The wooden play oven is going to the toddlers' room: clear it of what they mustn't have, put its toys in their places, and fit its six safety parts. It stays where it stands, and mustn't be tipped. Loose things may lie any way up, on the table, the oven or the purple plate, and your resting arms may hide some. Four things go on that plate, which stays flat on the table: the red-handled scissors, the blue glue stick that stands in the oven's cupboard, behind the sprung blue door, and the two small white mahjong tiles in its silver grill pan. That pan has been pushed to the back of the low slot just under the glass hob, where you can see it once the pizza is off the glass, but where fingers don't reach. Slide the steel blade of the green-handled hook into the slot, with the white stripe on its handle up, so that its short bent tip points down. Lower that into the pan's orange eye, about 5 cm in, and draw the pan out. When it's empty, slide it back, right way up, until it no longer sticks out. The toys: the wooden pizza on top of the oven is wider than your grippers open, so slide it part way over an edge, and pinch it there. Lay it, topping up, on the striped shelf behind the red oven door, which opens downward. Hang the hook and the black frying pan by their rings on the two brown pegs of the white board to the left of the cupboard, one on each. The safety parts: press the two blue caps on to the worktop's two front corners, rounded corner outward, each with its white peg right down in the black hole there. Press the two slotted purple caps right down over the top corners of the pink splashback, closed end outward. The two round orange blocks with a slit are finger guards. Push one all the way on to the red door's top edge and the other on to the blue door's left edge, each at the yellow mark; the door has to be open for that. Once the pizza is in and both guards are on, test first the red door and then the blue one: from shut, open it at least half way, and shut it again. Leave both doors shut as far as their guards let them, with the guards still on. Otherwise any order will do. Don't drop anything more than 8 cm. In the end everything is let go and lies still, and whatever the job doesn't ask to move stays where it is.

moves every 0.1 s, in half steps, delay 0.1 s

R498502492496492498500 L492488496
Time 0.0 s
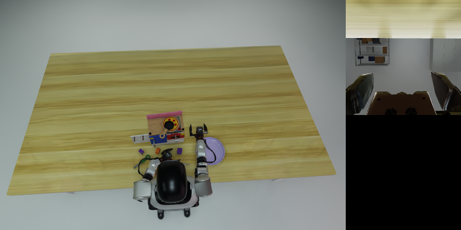C563 R540799389495520598400500495080e540774301 L505818342579537549445507583080e458778280

R497506482494484498500 L484476491
R494512462486464495500 L461452484498498504483
R491514447480450493500 L437436483496494506483
R478518425475434489500 L399440487489484515479
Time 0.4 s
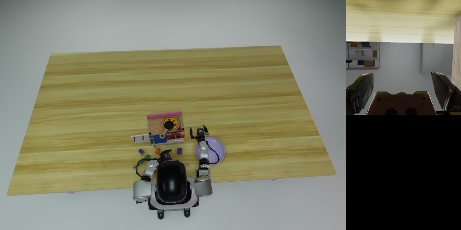C563 R540801383479528594403503477080e545774296 L499813338577541548444508583065e454777275

R460520410473426487500 L374452494485476523487
R433526393479424485500 L356468499478470531493
R414526384485428483500 L350478501476466533500
R396526381491434482500 L348486503476466533500
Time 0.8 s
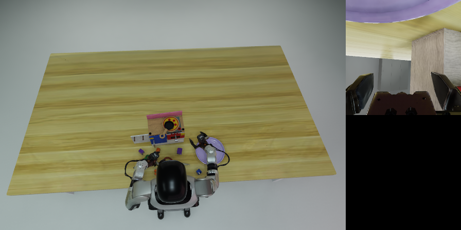C563 R530806365445543571422504437080e553774288 L476807337562559552432506573053e444773268

R394520383495438480500 L348492501476466531500
R387518390495434486500 L361502509481472527500
R387516394493432488500 L375508518485476521500
R397520405488434493500 L404520529491484514500
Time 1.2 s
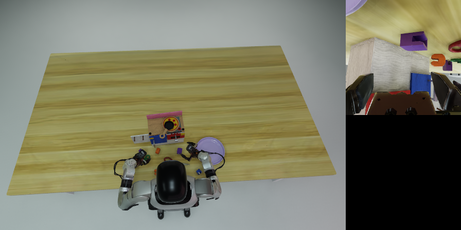C563 R510809345425551543453507412080e554775283 L454808338543574552421502562053e437769269

R406522411488440497500 L424528532496490508500
R433536431490454504500 L451526528500494504500
R455548442492466508500 L461522518
R478544461494480508500 L475510511
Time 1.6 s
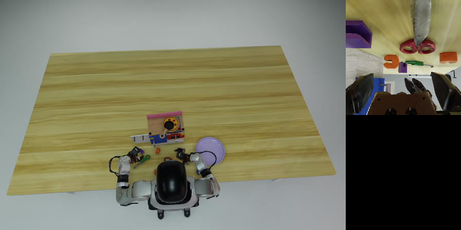C563 R496814333416551516483502402080e552775285 L445813342539576552419502558053e436768274

R489536473496486506500 L484502507
R497520486498494504500 L488496505
R500510494 L490494506
R502504498 L490494506
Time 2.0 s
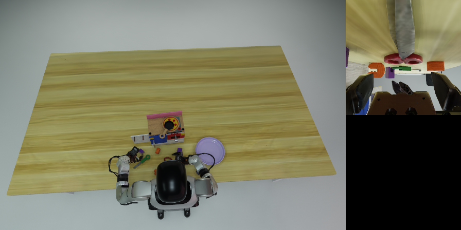C563 R494818329414549510489501401080e549776287 L445813342539576552419502558053e436768275

L490494506
L490494504
L492496504
L494496502
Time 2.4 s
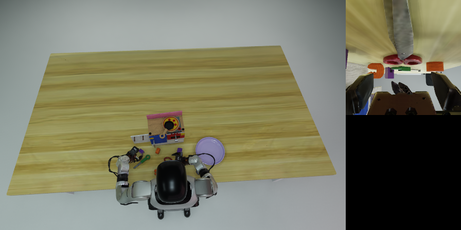C563 R494818329414549510489500401079e549776287 L444813343538576552418501558053e435768275

hold
hold
hold
hold
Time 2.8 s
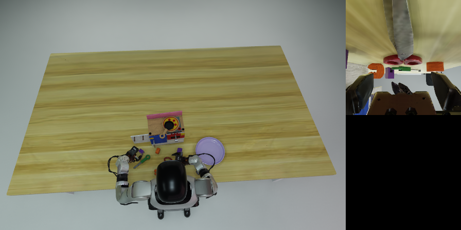C563 R494819329414549510489500401079e549776287 L443813343538576553418501558053e435768275

hold
R512504497
R522508495
R534512496500500500474
R538516496500500500474
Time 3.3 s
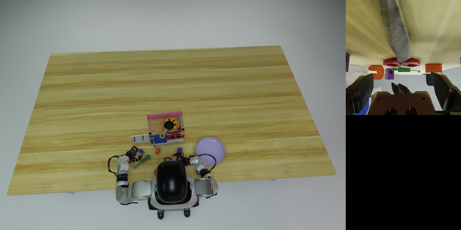C563 R497820329414549510489500401069e550776287 L443813343538576553418501558053e435768275

R528522497500500500466
R514526501502500500479
R504522502502500500489
R502520500
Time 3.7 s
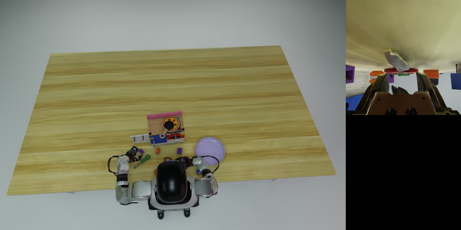C563 R501823328413549510489500401036e550775288 L443813343538576553418501558053e435768275

R502514500
R502508500
R502504500498500498485
R502504498498500496485
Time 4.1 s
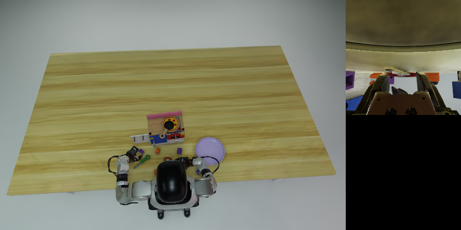C563 R500824328413548510489500401030e549775290 L443813343538576553418501558053e435768275

R504504500498500496491
R504504498
R502504498
R502504498
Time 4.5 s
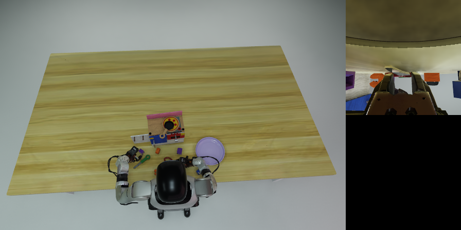C563 R500824328413549510489500401022e549775289 L443813343538576553418501558053e435768275

R502504498
R502504498500500500477
R502504500500500500477
R502502502500502498485
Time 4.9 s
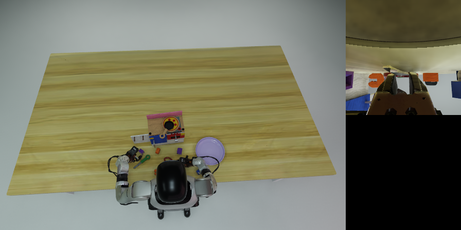C563 R500824328413548509490501401015e549775290 L443813343538576553418501558053e435768275

R502502500498502498485
R502502500498502500485
hold
hold
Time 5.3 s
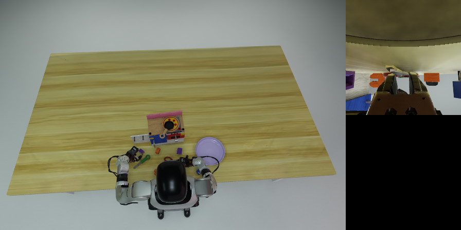C563 R500824328413548510490501401015e549775290 L443813343538576553418501558053e435768275

hold
hold
R502484500
R502466498
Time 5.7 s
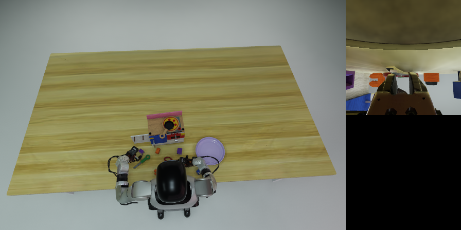C563 R501824328413549510489500401015e550775287 L443813343538576553418501558053e435768275

R530436503502520494490
R553412513508540492490
R582414538512564497490
R597428559514578501490
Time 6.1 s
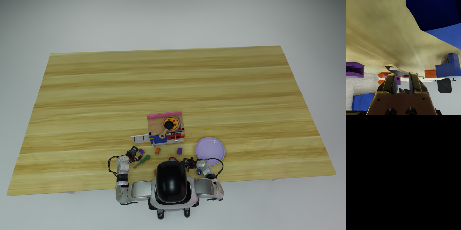C563 R511817327422556526469500405015e557773276 L443813343538576553418501558053e435768275

R617456574512588505490
R626470576512590507490
R630480577512590509490
R633486573510588508490
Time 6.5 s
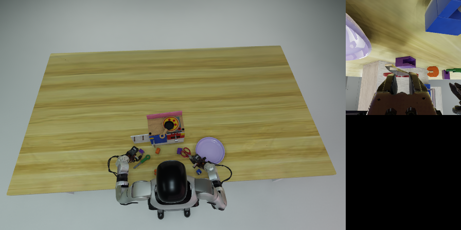C563 R532814339446554564425503434015e557771268 L443813343538576553418501558053e435768275

R627490564508582508490
R617492556506576508490
R598490547506562506490
R582490538506552504490
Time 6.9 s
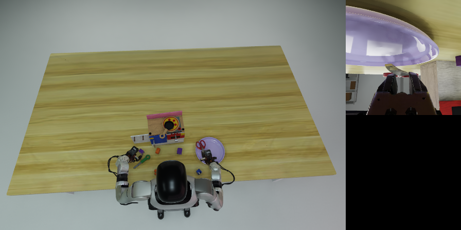C563 R552814349479552583403501475015e554774268 L443813343538576553418501558053e435768275

R559488527506538504490
R541488520506526504490
R521486513506514502490
R509486510506506500490
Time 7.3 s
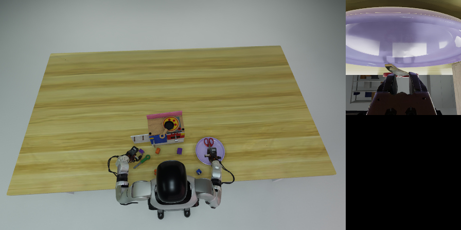C563 R560815352493552585400500492015e552775271 L443813343538576553418501558053e435768275

R502486508506502500490
R500484510508500500490
R498484510508500502490
R498484510508498502490
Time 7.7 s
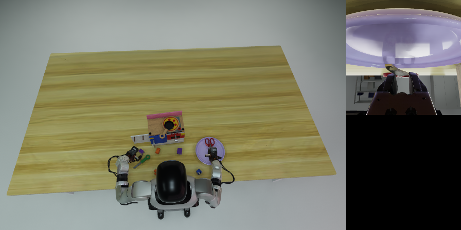C563 R561815352494552585400500494015e552775271 L443813343538576553418501558053e435768275

R500484508506498500490
R500488506
R500492502
hold
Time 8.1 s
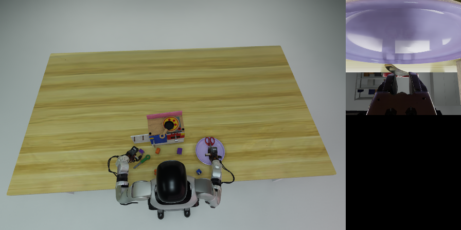C563 R561813353494550587400500493015e552775271 L443813343538576553418501558053e435768275

hold
hold
hold
R500512498
R500522500
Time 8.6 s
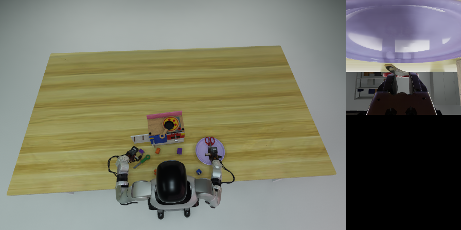C563 R561813353494549587400500493015e552775271 L443813343538576553418501558053e435768275

R500536498
R496540498
R494536498
R494528500
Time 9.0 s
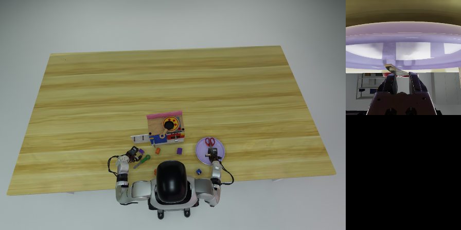C563 R561818353495549587400499494015e551776273 L443813343538576553418501558053e435768275

R494516500
R494510500
R492506500
R492506500
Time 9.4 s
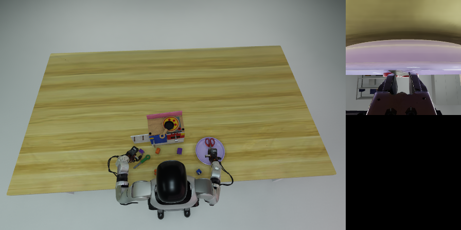C563 R562820352495549587400499494015e551776274 L443813343538576553418501558053e435768275

R492504502500498500514
R492504502500498500508
R494502500500498500506
R496504498
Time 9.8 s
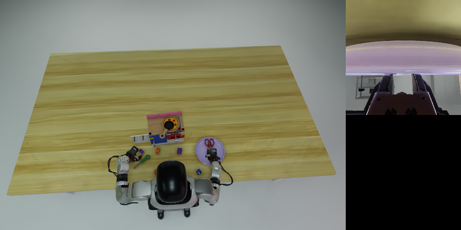C563 R561820353494549587400500494023e551776274 L443813343538576553418501558053e435768275

hold
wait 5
R501494488
R501488478
R502478466
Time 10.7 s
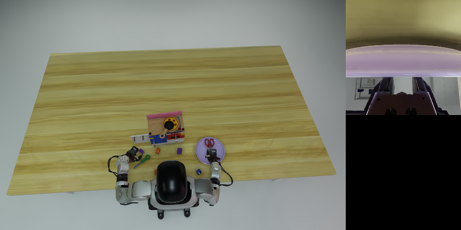C563 R561820350494550587400500493023e551776272 L443813343538576553418501558053e435768275

R504470460
R506470468
R507474480
R506484494
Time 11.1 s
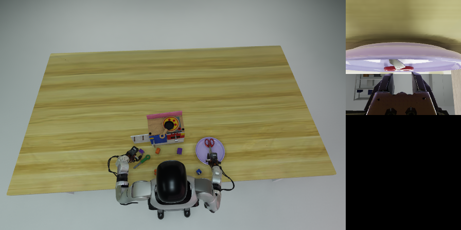C563 R560817344493550587400500492023e551774265 L443813343538576553418501558053e435768275

R506492496
R506494498
R506496498
R506498498
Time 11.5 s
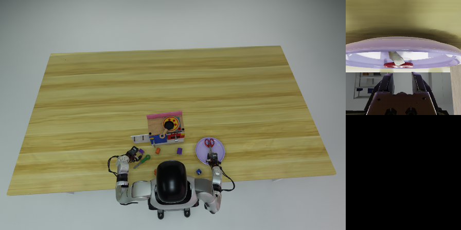C563 R560816344493549587400500492023e551774264 L443813343538576553418501558053e435768275

R506498498
R506498498
hold
hold
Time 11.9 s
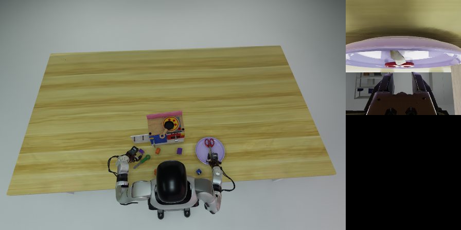C563 R561815344494549587400500493023e551774264 L443813343538576553418501558053e435768275

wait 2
L506512508
L511522517
L519534527
L521540529498502500500
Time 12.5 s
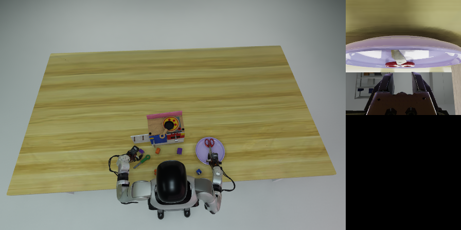C563 R561815344494549587400500493023e551774264 L445815345538576553418501558053e437769278

L517534523
L511528513
L508516504
L506506504
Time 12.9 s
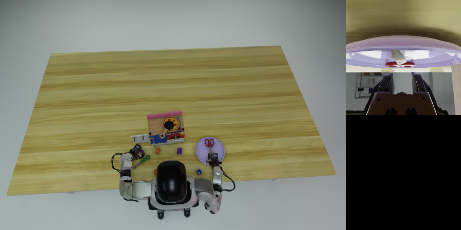C563 R561815344494549587400500493023e551774264 L447820348538577552418502558053e439770282

L506500502502502500486
L506500504502502500486
L506500504502502500492
L504500502
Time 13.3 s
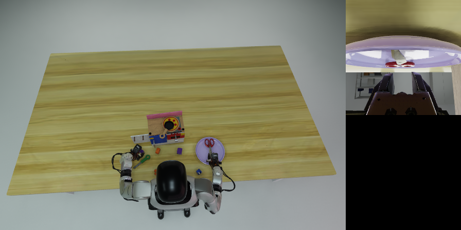C563 R561815344494549587400500493023e551774264 L447820348538576552419501558040e439770282

hold
hold
L502500502500500500460
L502500502500500500460
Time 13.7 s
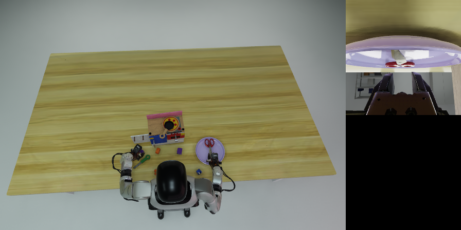C563 R561815344494549587400500493023e551774264 L447820349539576552419501558031e439770282

L502500500500500500470
L500500500500500500470
L500500500500500500470
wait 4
L500482498
L498462498
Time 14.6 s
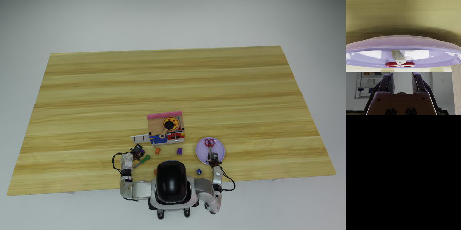C563 R561815344494549587400500493023e551774264 L447820349538576552419501559030e438770282

L472450499502492508490
L446448501501482516490
L422458500503474524490
L408468499505470530490
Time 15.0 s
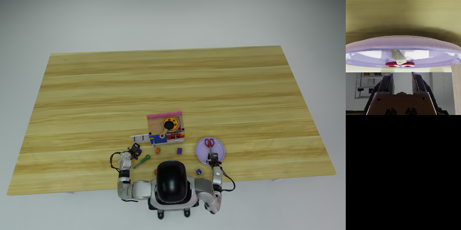C563 R561815344494549587400500493023e551774264 L441812349529579555415494553030e436768280

L398476499504468534490
L394476499504468536490
L392476499504468536490
L392476497504468536490
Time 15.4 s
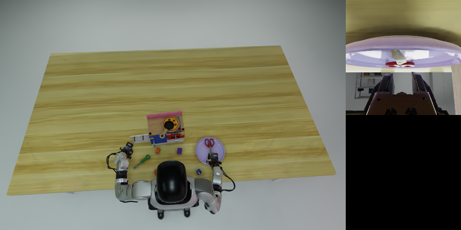C563 R561815344494549587400500493023e551774264 L424808349503580559411476537030e434767279

L392476497504466536490
L390474495504466536490
L388474494504466536490
L388472494504466536490
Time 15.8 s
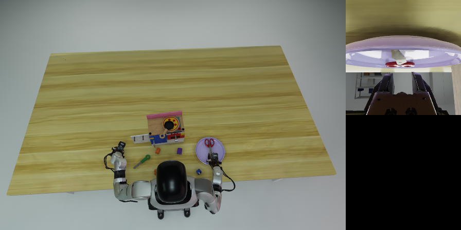C563 R561815344494549587400500493023e551774264 L408805349476577559412457520030e433766280

L390470491504466536490
L391468485504464538490
L393462477504462538490
L397456473506460538490
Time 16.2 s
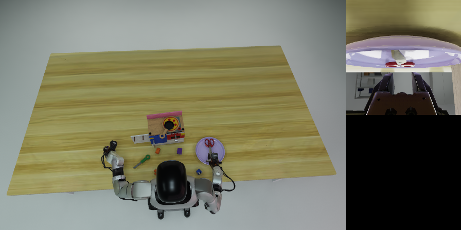C563 R561815344494549587400500493023e551774264 L391800348449567554421439502030e433765283

L406452463506460536490
L410448458506460534490
L416440450506458532490
L422436448506458532490
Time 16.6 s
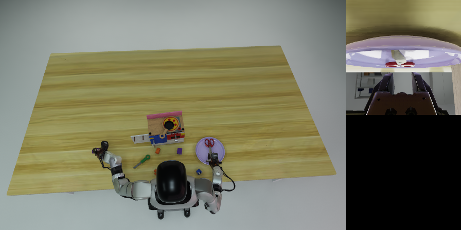C563 R561815344494549587400500493023e551774264 L376792342427553542436425483030e433764286

L429434442506456532490
L433434441507456530490
L439434439509454528490
L443436439509452526490
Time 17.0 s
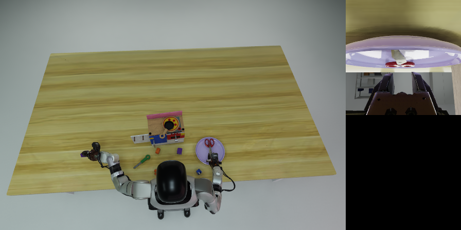C563 R561815344494549587400500493023e551774264 L365782333411538524456417466030e433763289

L461444446513450521490
L476454453515450513490
L509472478518456497490
L534484500521464487490
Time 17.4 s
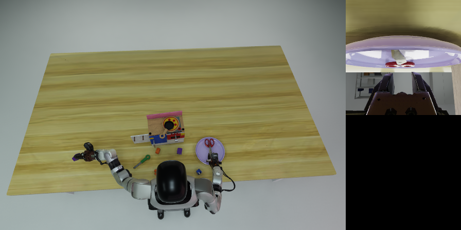C563 R561815344494549587400500493023e551774264 L361773328405530501474420447030e435761297

L555496527519480479490
L562496543517492479490
L563492557515502479490
L565496563513508479490
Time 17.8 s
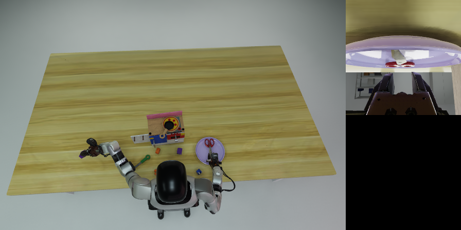C563 R561815344494549587400500493023e551774264 L372774335411545499467432435030e439759305

L563496567511512479490
L565498571511514479490
L567496571511516481490
L571498572511516479490
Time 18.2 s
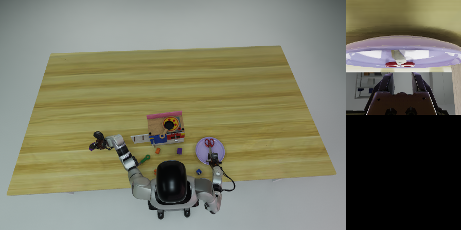C563 R561815344494549587400500493023e551774264 L383775346418557509453443433030e444756311

L573492568511518481490
L573486566511518481490
L575482560511520481490
L579474562511524483490
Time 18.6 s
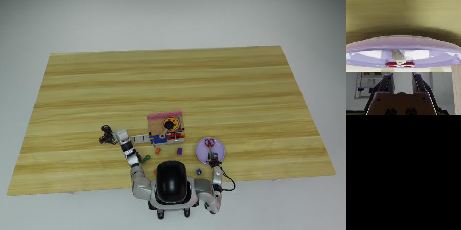C563 R561815344494549587400500493023e551774264 L396775357429567520439455434030e449753316

L581468556509526484490
L586464552509526486490
L580456540506524490490
L572454534506522492490
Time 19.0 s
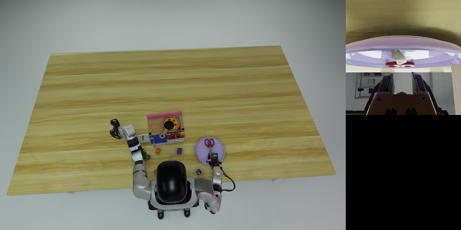C563 R561815344494549587400500493023e551774264 L412772367444575536424469443030e456749320

L571452530506522492490
L574454534506522492490
L576452536506524492490
L578454538508524490490
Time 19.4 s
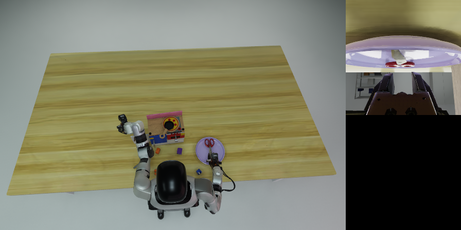C563 R561815344494549587400500493023e551774264 L426766373456577545414479453030e464745323

L580454536508526490490
L582454538508526490490
L582454538508526490490
L584456538508526490490
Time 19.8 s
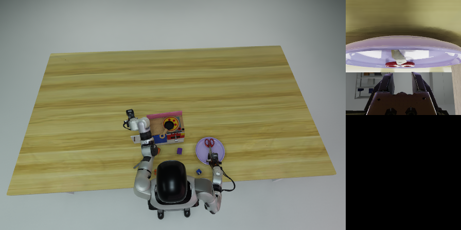C563 R561815344494549587400500493023e551774264 L440760379470578555407489465030e470739324

L588458538509526488490
L588456540511526489490e540448498
L582460538511526489490e536450496
L572470534508524492490
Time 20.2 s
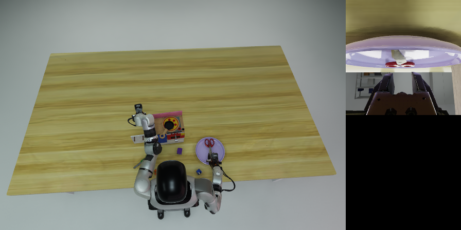C563 R561815344494549587400500493023e551774264 L456754386488577562402501480030e474732324

L539492522504514498490
L525508515504510500490
L510504508504506504490
L504492506506504506490
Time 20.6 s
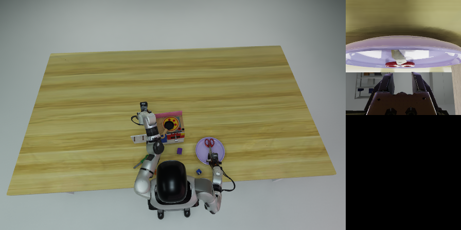C563 R561815344494549587400500493023e551774264 L460757387493578562401504485030e477730324

L502480506506502506490
L500480506506502506490
L500482506506502506490
L502480506506502506490
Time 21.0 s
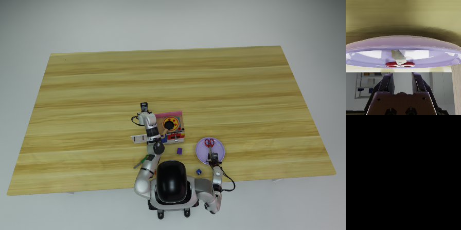C563 R561815344494549587400500493023e551774264 L460757388493578563401503485030e477731324

L502482504504502506490
L502488502
L502496502
hold
